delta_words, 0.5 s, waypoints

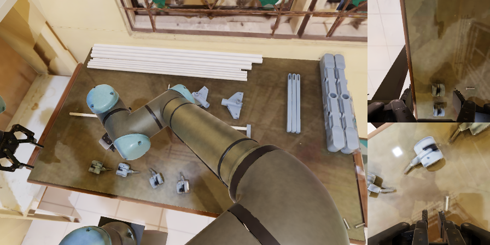R -238 744 292, 1 100 0, -74 0 67, 18. L -545 640 220, 42 91 -8, 21 -1 98, 65. Camera 811, -8 89 45, 100 9 0

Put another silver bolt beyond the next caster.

R right 179 up 17 near 70 ccw 13 open 1 L right 0 open 1
